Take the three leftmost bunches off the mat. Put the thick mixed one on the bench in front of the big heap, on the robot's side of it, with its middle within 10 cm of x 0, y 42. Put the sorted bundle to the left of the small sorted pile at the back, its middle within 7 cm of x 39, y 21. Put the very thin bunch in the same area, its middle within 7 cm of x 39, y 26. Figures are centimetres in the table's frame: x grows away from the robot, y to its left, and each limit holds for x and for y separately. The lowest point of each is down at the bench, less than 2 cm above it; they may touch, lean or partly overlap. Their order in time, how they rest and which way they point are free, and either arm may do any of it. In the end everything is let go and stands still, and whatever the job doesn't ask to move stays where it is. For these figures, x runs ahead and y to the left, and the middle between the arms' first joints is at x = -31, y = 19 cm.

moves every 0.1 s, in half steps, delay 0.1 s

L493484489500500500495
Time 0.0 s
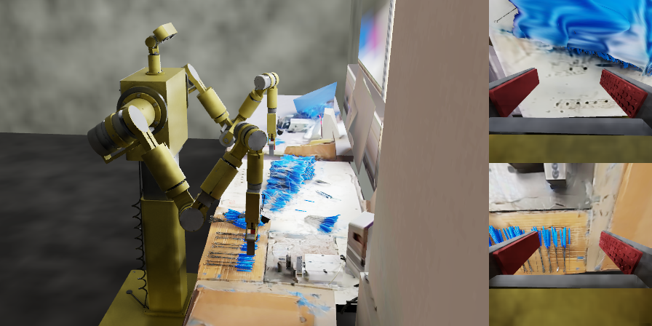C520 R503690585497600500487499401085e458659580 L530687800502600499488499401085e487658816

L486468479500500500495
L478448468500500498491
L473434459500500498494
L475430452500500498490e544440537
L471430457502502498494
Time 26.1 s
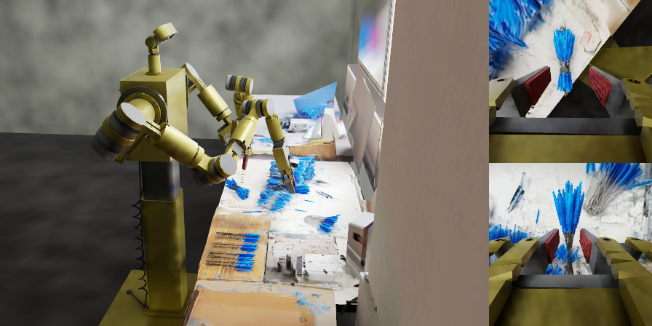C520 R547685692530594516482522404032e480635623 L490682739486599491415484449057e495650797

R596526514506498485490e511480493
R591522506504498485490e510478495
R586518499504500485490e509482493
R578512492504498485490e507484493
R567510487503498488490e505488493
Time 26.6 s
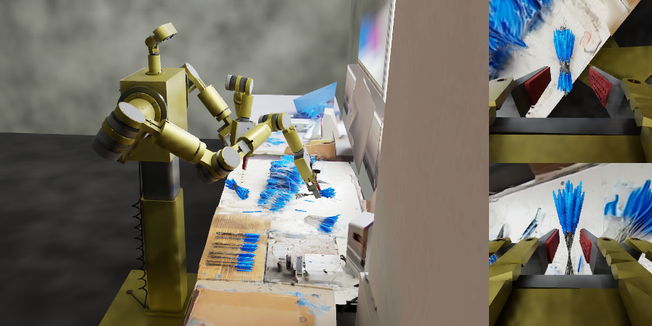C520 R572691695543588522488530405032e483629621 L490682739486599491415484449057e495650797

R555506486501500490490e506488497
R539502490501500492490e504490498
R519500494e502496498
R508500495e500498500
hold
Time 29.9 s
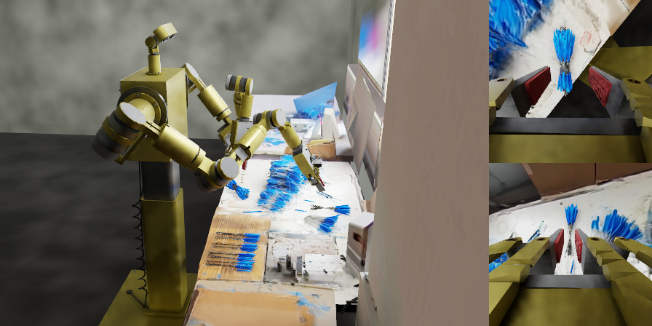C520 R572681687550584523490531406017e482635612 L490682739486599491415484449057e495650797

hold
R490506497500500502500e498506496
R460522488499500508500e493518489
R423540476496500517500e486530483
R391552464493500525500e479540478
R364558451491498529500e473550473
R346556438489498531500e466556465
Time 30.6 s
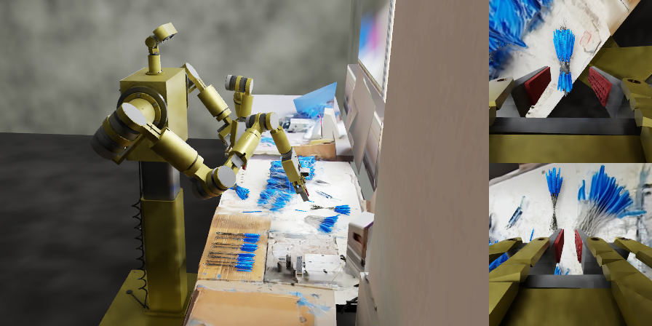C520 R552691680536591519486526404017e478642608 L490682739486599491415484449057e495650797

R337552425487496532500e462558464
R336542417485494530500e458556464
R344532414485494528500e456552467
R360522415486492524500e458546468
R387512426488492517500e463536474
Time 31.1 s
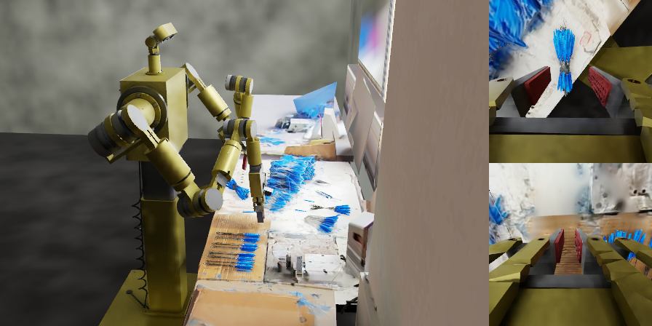C520 R509702658508599507486508401017e469656600 L490682739486599491415484449057e495650797

R417508441489494511500e472526481
R452502465495496507500e483516490
R485502488e494506497
hold
hold
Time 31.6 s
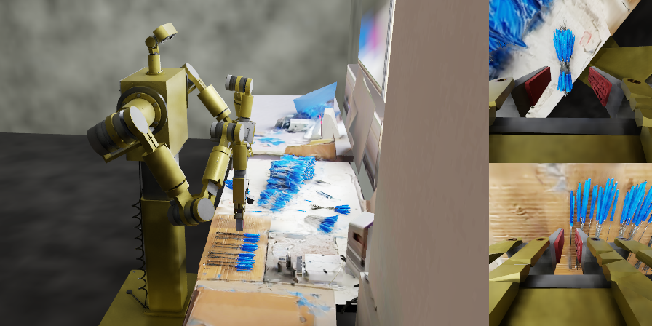C520 R493703647500600501489501401017e463661596 L490682739486599491415484449057e495650797

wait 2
R498500502
R498502504
R500502504
Re490512523
R498502502498502500500e487514528
R497504508
R501502506
hold
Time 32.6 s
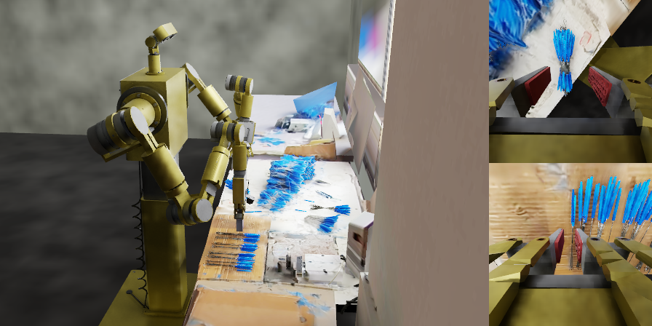C520 R493704648500600500488500401017e461663600 L490682739486599491415484449057e495650797

R498502504
R498502504e491508513
R498502504500502500500e492508515
R498502504
R500502502
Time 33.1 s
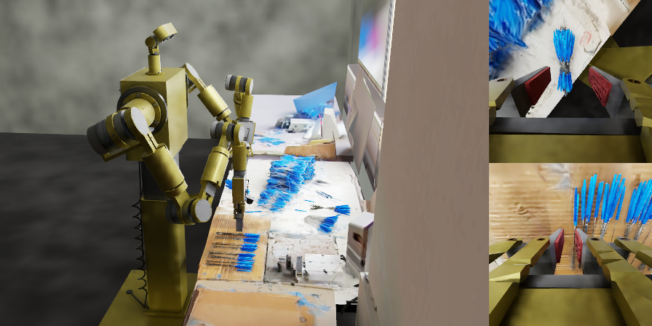C520 R493704649500600500488500401017e460664602 L490682739486599491415484449057e495650797

R500504500
R500504500
R500504500
hold
R500502498
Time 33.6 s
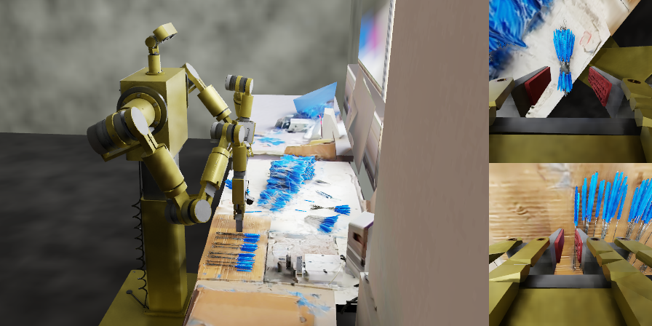C520 R493705649500600500487500401017e460665602 L490682739486599491415484449057e495650797

R500502496e491508507
R498500496e491508509
R498500500
R500500498
R500500496
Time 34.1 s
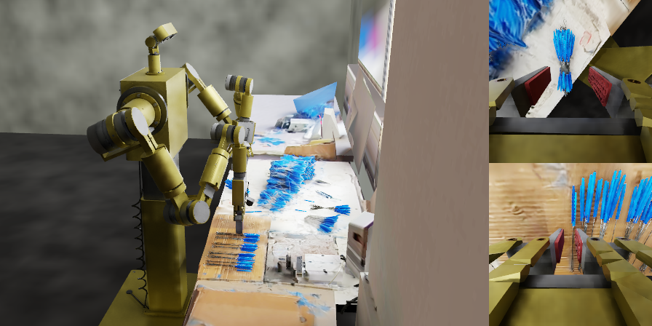C520 R493706648500600500487500401017e459666602 L490682739486599491415484449057e495650797

R500500496
R500500496
R500502496
R500502496
hold
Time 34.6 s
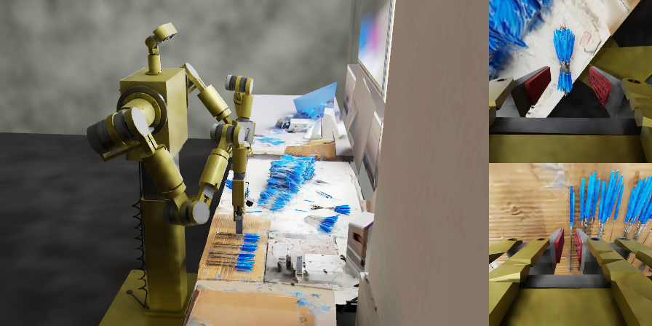C520 R493706647500600500487500401017e458666601 L490682739486599491415484449057e495650797

R500504500
R500506500
R498504500
hold
R500502500
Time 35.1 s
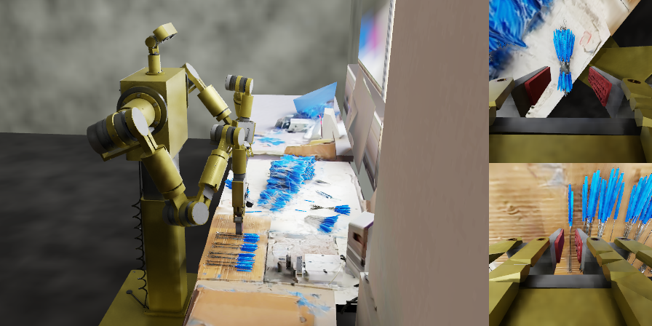C520 R492707647500600500487500401017e458666601 L490682739486599491415484449057e495650797

R500504500e493506509
Re491508509
R500504502
R500504500
R500504500
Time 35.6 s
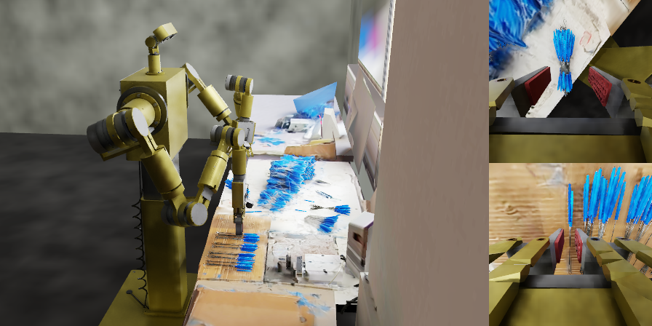C520 R493708647500600500488500401017e457667602 L490682739486599491415484449057e495650797

R500504500
hold
R500504500
R500504502
R500504500
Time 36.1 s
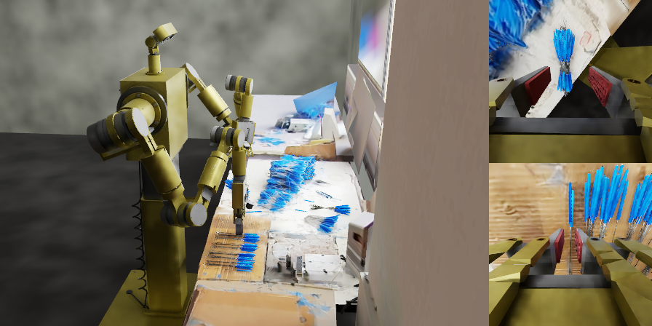C520 R493708647500600500487500401017e456667602 L490682739486599491415484449057e495650797

R500500500
R500500500
R500500500
R500496500
R498496500
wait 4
R500502500
R500502500500500500495
R500500500500500500495
R500500500500500500495
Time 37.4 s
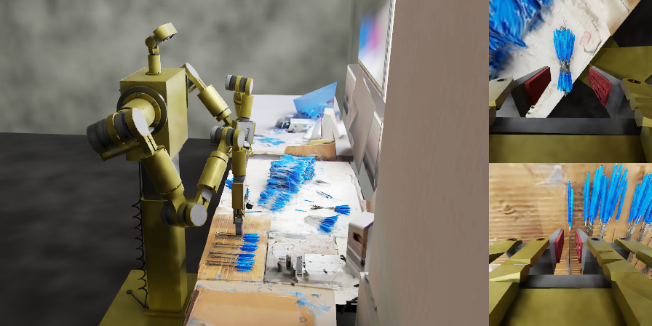C520 R492708647500600500487500401016e456667602 L490682739486599491415484449057e495650797

R500500500500500500495
R500500500500500500495
R500502500500500500495
R500502500500500500495
R500500500500500500495
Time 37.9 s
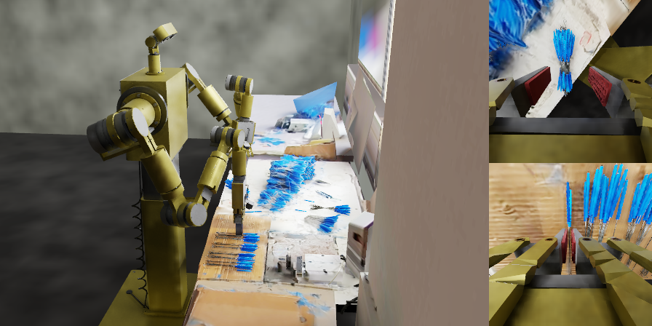C520 R492708647500600500487500401006e456667602 L490682739486599491415484449057e495650797

R500500500500500500495
R500500500500500500508
hold
hold
hold
R502480500
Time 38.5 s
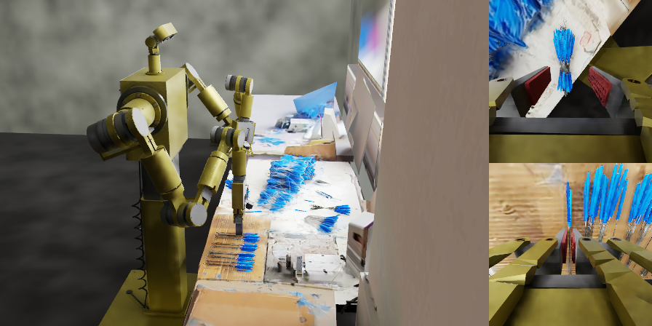C520 R492708647500600500487500401006e457667602 L490682739486599491415484449057e495650797

R502460500
R521440504
R537426506
R547422507
R553424506e565426491
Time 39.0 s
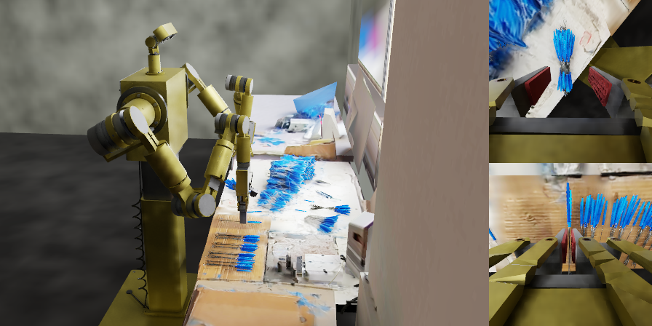C520 R497695647500600500487500401006e465660607 L490682739486599491415484449057e495650797

R553424504e568416478
R554424498
R549432503
R545438503e540424484
R524466501e526448477
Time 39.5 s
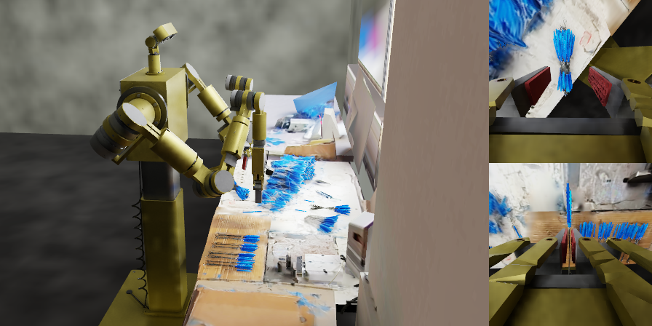C520 R511675649500600500488500401006e478642607 L490682739486599491415484449057e495650797

R508490495
hold
hold
R503500506e500500502
R513508523504500498500e501498506
R527516543508500495500e501498508
